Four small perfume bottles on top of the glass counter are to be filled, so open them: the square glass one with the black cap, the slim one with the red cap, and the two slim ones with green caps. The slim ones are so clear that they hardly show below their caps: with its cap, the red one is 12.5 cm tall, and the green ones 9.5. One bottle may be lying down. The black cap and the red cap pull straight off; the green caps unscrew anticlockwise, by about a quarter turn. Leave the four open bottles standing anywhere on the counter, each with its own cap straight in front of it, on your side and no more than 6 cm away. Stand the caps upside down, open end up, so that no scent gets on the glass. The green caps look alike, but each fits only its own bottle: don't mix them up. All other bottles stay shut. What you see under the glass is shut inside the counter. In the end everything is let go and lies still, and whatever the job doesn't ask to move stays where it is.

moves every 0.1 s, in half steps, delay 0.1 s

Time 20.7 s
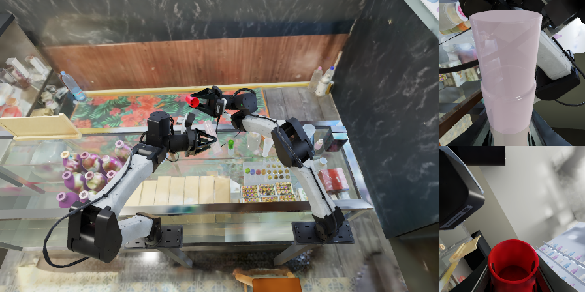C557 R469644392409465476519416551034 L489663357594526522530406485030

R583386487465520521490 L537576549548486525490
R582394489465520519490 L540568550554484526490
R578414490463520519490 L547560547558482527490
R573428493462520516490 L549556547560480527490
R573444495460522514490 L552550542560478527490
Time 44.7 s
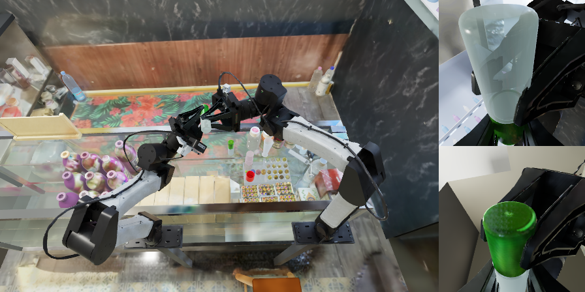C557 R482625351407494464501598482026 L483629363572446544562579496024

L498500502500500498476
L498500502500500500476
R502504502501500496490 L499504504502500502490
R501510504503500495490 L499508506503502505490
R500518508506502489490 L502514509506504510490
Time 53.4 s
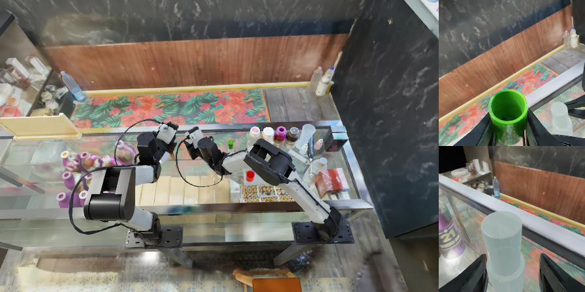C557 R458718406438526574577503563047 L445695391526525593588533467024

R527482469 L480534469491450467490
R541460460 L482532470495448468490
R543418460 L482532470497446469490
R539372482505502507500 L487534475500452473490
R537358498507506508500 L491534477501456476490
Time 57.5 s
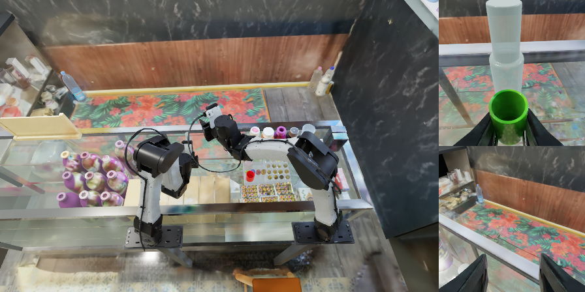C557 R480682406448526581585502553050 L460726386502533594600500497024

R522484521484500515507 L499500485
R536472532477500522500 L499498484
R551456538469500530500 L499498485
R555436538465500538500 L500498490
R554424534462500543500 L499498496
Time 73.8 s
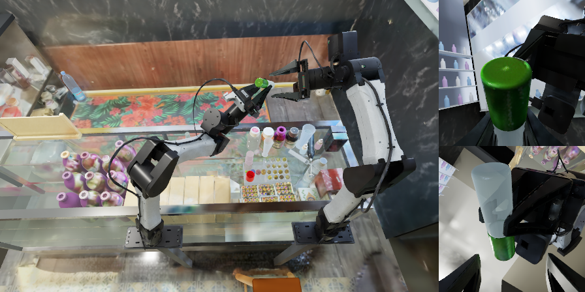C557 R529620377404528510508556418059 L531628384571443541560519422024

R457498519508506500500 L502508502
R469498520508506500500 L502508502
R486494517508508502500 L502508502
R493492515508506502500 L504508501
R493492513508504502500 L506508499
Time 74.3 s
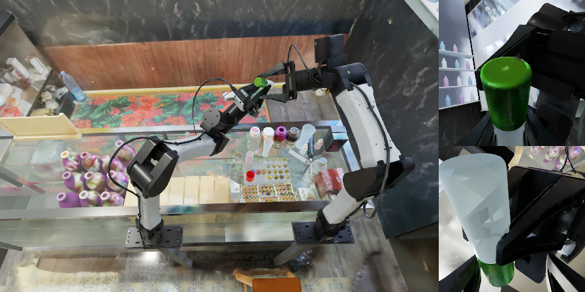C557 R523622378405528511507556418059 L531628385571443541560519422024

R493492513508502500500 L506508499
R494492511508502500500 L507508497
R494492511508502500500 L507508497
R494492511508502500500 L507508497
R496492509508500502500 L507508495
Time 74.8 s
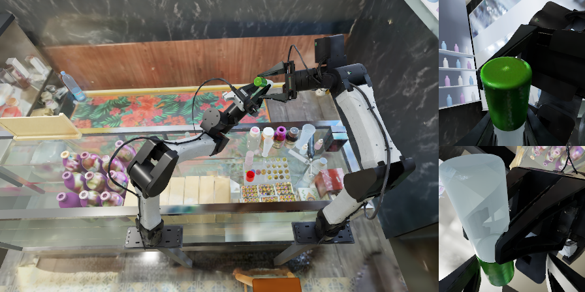C557 R523621378405528512506557418059 L530628386570443542561518423024

R496492507506500501460 L507508495
R496494507506500501460 L510508494
R497496505506500501460 L512506492500506502490
R497502495498496502476 L505502497
R497502495498496502477 L505502497
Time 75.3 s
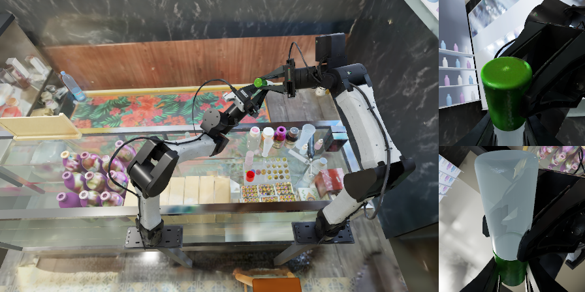C557 R523620380405527515505560420024 L531628385571443542561519423024

R495504495498496502477 L505502497
R490512488496492501490 L498512491503506507490
R485522483494488501490 L492522488508508512490
R475542472492478500490 L481542475513512523490
R468556460490470500490 L471558465521516533490
R460564450488462499490 L463566455528520543490
R459570444488458499490 L462572451530522549490
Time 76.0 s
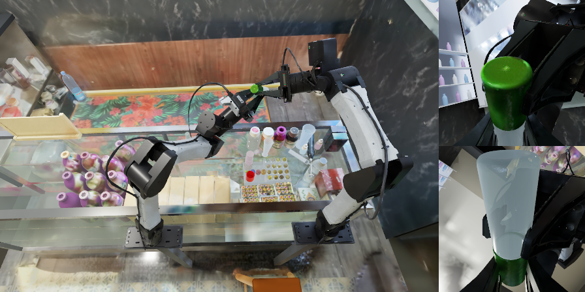C557 R520626378405529508511558419024 L527634384577447537556527422024

R460576440488456499490 L462578447532524552490
R461580436488456499490 L463582443532526552490
R463582435488456497490 L463582443531526554490
R463584437487458495490 L461582443531526554490
R463584437489458494490 L461582443530526551490
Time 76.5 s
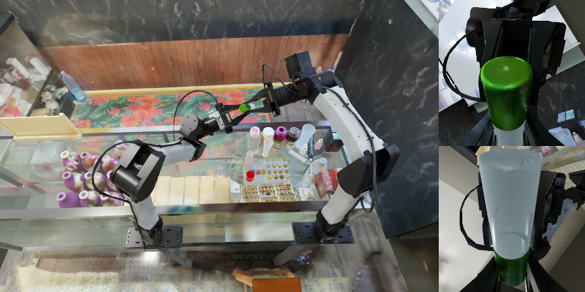C557 R512639370406532486530556423024 L516647378592466520536554424024

R463584437491458492490 L461582443528526551490
R466582438494462490490 L465580445526526549490
R468578440494464489490 L464574447525524544490
R471570445494468489490 L467566452524522540490
R473566453499470487490 L468560458521516535490
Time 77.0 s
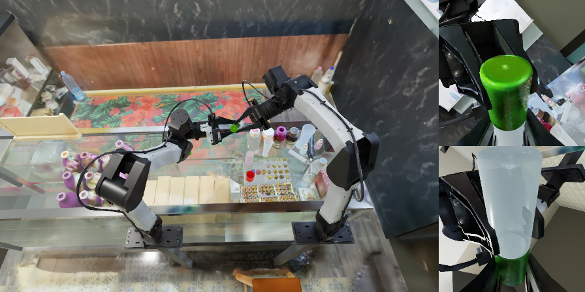C557 R505652361413537466549553431024 L508659371600493502507573432024

R477554462500476490490 L474550470518512529490
R480544469502482490490 L478536477520510523490
R486524472504488493490 L488522491517508514490
R489508475503492497490 L493510503517506508490
R495504485 L499498506514504503490
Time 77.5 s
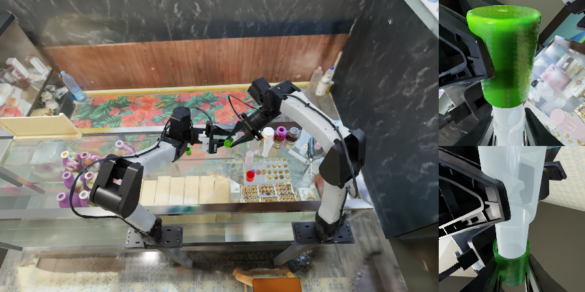C557 R501660352421542455561549438024 L503670368599510496490576436024

R497498487 L501498513512504501490
R497492485 L504498517508502500490
R496486483 L506498522508500500490
R496484483 L506494522509500498490
R504482482 L503492523509498498490
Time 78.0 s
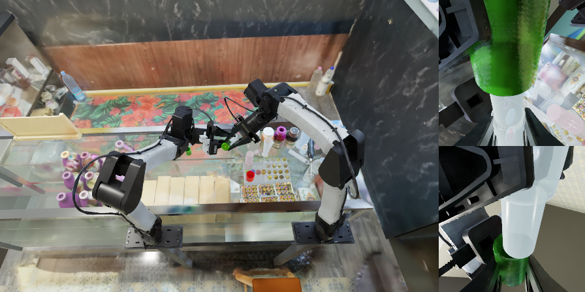C557 R499660350422543454563551441024 L504672369599511493487577438024

R514480485496504499490 L498496526509496498490
R517482487495504497490 L497492522509498498490
R517486489495504497490 L498486520511498496490
R516490491495504497490 L496482518511496496490
R516490493495504497490 L495482515511496496490
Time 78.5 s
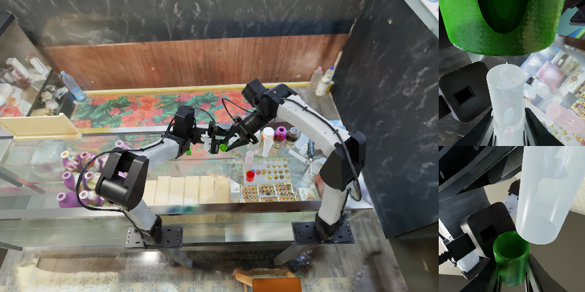C557 R497659348422542454563552442024 L505674370599512493486576437024

R518492494495504497490 L495482515511496496490
R518492492495504497490 L495482515511496496490
R518492494495504497490 L495484515509498498490
R513494497495504497490 L497486512509498498490
R508500500495502497490 L498492508
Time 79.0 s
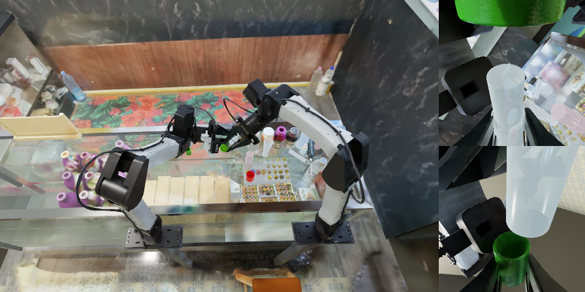C557 R498657347422542454562553442024 L505672371599511493487579440024

R506504501495502497490 L495500503
R506504501 L495504503
R504504501 L495504503
L498504502
hold
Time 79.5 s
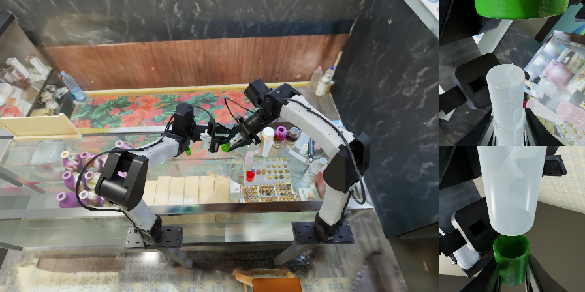C557 R499657347422542454562551441024 L505671372599510494488580441024

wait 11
R503498503 L494504501
R507498506 L489506502498498502490
R508504510505498497490 L480518508491492502490
R510510512509498496490 L475530513487488505490
R503526513518496494490 L475552523478480508490
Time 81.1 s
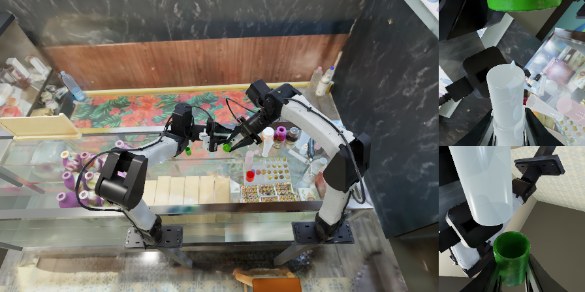C557 R501658347422543454563549439024 L502673373599511496489579440024

R498542518525494489490 L478562536472472508490
R494556519532494486490 L482578547465464509490
R489568520534494485490 L484582554461460508490
R489578524538494484490 L487574561464454505490
R485576523542492485490 L488568565465452503490
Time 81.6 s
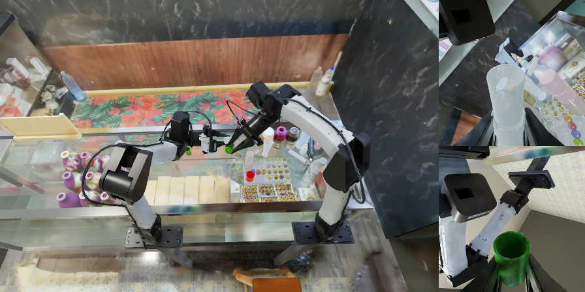C557 R502664349426551457566550444024 L499686377598517509495567426024

R484570525546490485490 L490560565465450499490
R486568528548492486490 L490556565466448497490
R487566530548492484490 L493550562469446493490
R489564530550492484490 L493544560469446491490
R489554532552492487490 L494538556470446487490
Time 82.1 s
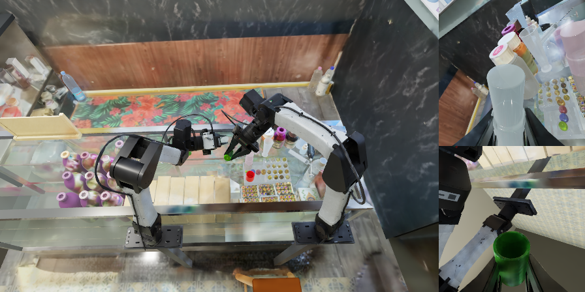C557 R502677351434566464574550455024 L496701385592524531516549415024

R490552535554492487490 L497532551472446486490
R492546535556492488490 L495526544473446482490
R492540537556492488490 L493520541476444480490
R492536539555492489490 L488514536476444478490
R493534541557494490490 L487508532478444477490
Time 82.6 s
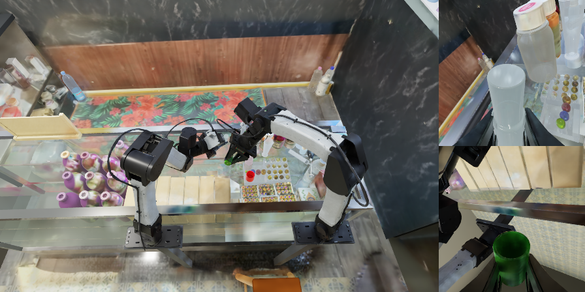C557 R502688353443578476581550469024 L496711390581529552543531415024

R493532543558494488490 L483502523481442473490
R492528545558494488490 L480500518482442471490
R491522549560494488490 L476496509484442468490
R494522548560496488490 L472490506487444466490
R494518548560496488490 L473490502492450470490
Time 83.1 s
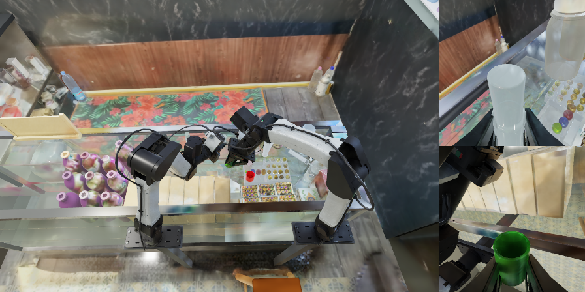C557 R504697356451587492587547483024 L495715389566531569569513429024

R493512552560496488490 L477490503496456472490
R493506554560498488490 L482496508501468478490
R494504556562498489490 L488502510504476482490
R494500554562498489490 L492504510507484485490
R494496554562500489490 L496500507509488488490
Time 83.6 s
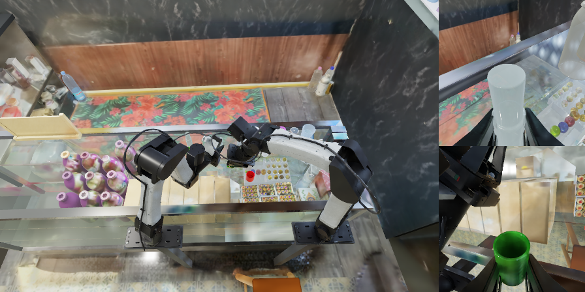C557 R506703359460591511591541496024 L493719387555530578581503442024

R492490556562502489490 L497504505506490491490
R492486556564502489490 L498508502501492494490
R494480556563504491490 L496508501499492496490
R496476556563504491490 L496508499498494498490
R494470556563506491490 L498508500498494498490
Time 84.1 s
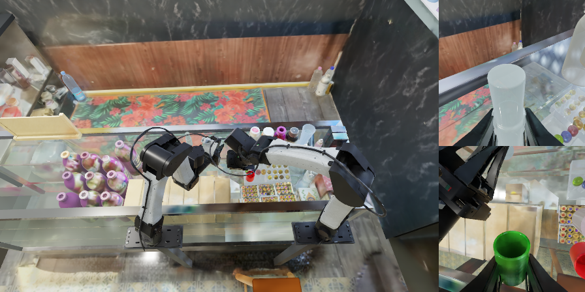C557 R508707363468589532595532506024 L493720388555525580582502443024

R494468556565506492490 L496508499498494498490
R494464554566508490490 L498508500498494500523
R497462553566510490490 L496508499496494499523
R494456554565512492490 L495504495496494499520
R497454553565514492490 L493496492
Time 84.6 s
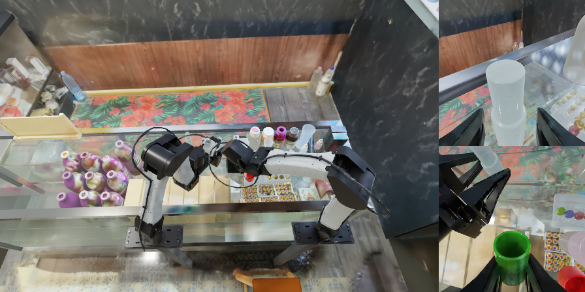C557 R509708367476581553597521513024 L493721388554525581583502444046

R497454551565516492490 L486484479
R498456547566518490490 L480470469
R500458545566520490490 L473440464
R501464543566522488490 L474408468508498493500
R501472543564524487490 L475388482510496494500
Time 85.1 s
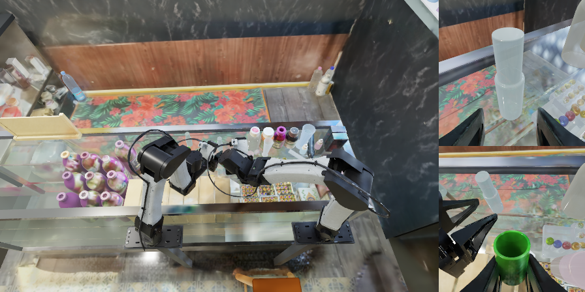C557 R510704371483564575598511513024 L489720382552529580584501445046

R499474541562526489490 L474390496507494495500
R499472535551522493490 L479426502
R493478531544518495490 L471440502498494502500
R485488530537516498490 L462444506493490503500
R482496527533514497490 L461436508495490503500
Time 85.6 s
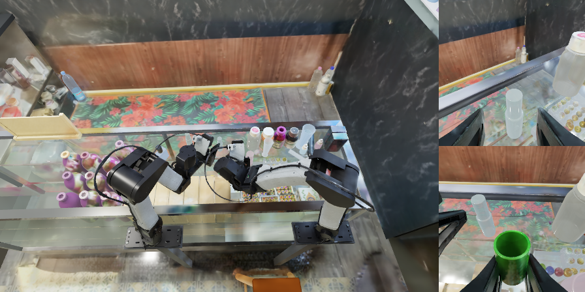C557 R509703376491546588600503508024 L486703380551524583585501447046

R474514527525506497490 L460418506500490500500
R461518530522502501490 L456416503500488500500
R463510529520500504490 L460430504500490500500
R456520533520498504490 L463432500500492500500
R447518536519494508490 L467442499500492500500
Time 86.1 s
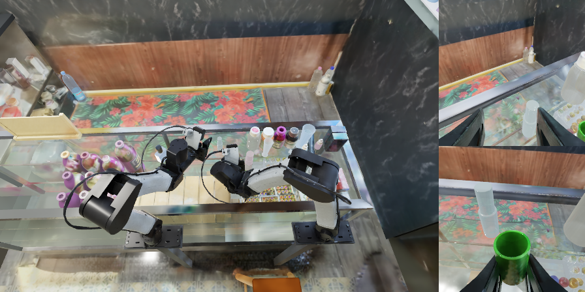C557 R505711379492541591599497510024 L479691380546525585588501452046

R452510533516496510490 L476452499
R458512532514496509490 L485454501
R462506533516498512490 L489458504
R463510531516500512490 L491456504507498497500
R470508526514502509490 L492448507509498496500
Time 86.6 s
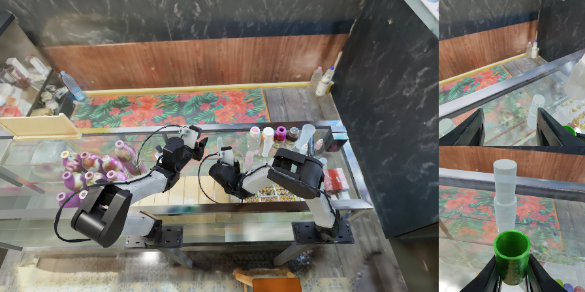C557 R499719382486540591599497516024 L475690378543530585589501455046

R476502524514502509490 L494446507511498494500
R478494524514504511490 L496448509511498494500
R482496525514504509490 L496450509511498494500
R485500523512506509490 L496448509511498494500
R485500521513506507490 L496448509511498494500
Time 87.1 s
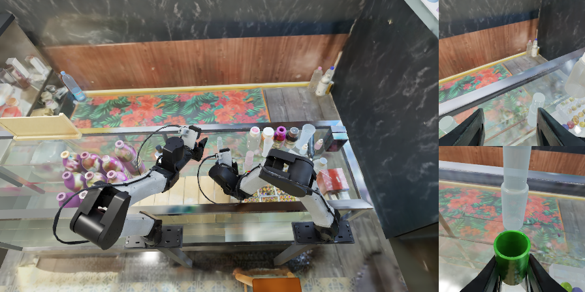C557 R497724383484539591598498518024 L475690378543530585589501455046

R488500520513506507490 L496454509511498494500
R490504516511506504490 L499472506507500495500
R495508515510506502490 L500492502
R495508513508506502490
R497508514508506500490
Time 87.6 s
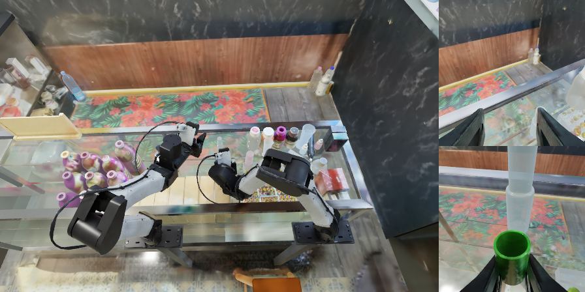C557 R496724384482537591598501518024 L474684379542525587590501456046

R499508512508506500490
R499508512507506497490
R499508512507506497490
R500508510507506497490
R504508509507506497490
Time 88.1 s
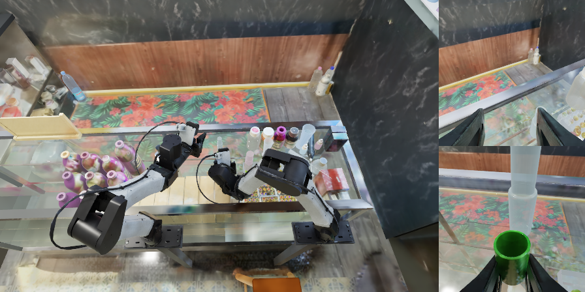C557 R495724385482535592598503518024 L474684379542525587590501456046

R507508504505506497490
R508506502501504496490
R508506500
R506506499
R506506499
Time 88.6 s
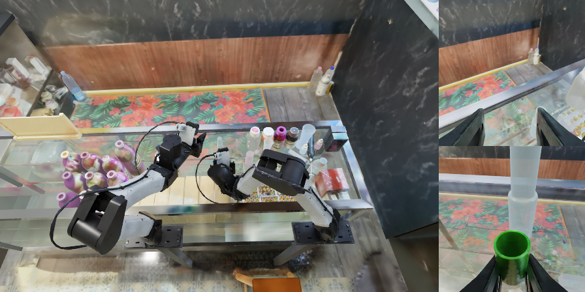C557 R495724386484533593599503516024 L474684379542525587590501456046

R506506499
R504506499
R504506499
R502504498
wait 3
R500504498500500498524 L502494502503502503511
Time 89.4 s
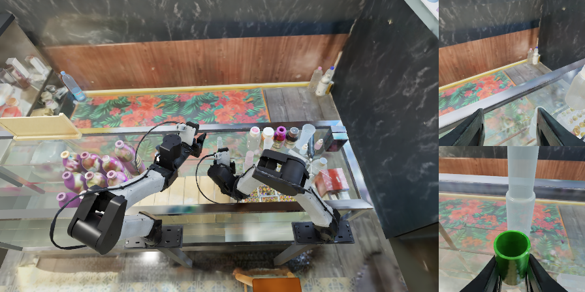C557 R495724386484533593599502516024 L474684379543525587590501456046

R500504498500500498524 L503490507507504506511
R501498496500498500521 L505480513516512510506
R497490493 L508472518523518515500
R498476479500494502500 L509466523532524523500
R499464465500492502500 L515462524536530530500
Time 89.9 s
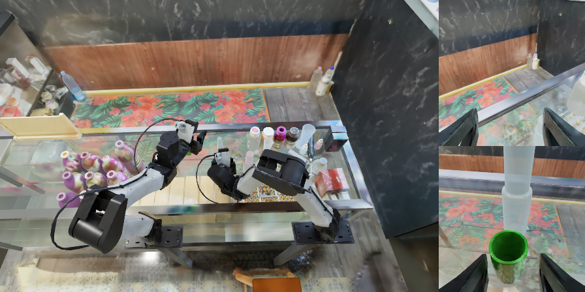C557 R496725386486534593599500515046 L474680382546520587588505453056

R498444451502486502528 L516458522542532534500
R492426441501484506528 L517456518544532534500
R465416445502478511515 L515458514546532534500
R440408456502474517500 L514460511547530537500
R416414474502470519500 L510464510547528537500
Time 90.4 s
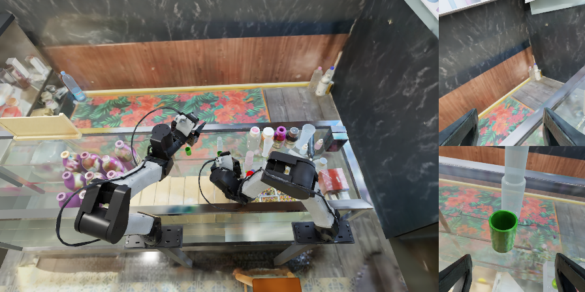C557 R498722378483538591598494521074 L473671388557507582577531444056

R401422483502466519500 L509466508547526537500
R381420491504462521500 L507470506547526537500
R373418493503458525500 L505472503547524537500
R370426494503456523500 L504476501547522537500
R372438495504454519500 L502480500547522537500
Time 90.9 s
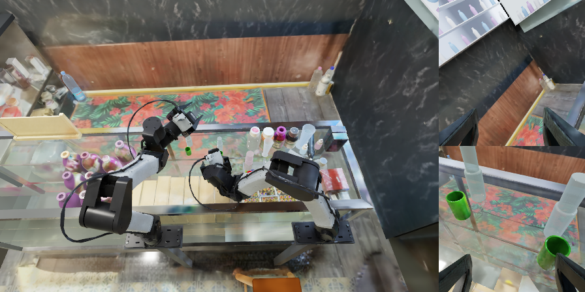C557 R484715377467540585593498537074 L471662392567495574562560449056

R374450497506452518500 L500486500547520537500
R376456496506450518500 L498490500548518535500
R378456498510450519500 L497494497548518535500
R377450502511450523500 L495496497546516534500
R379448502515450524500 L493500496544516534500
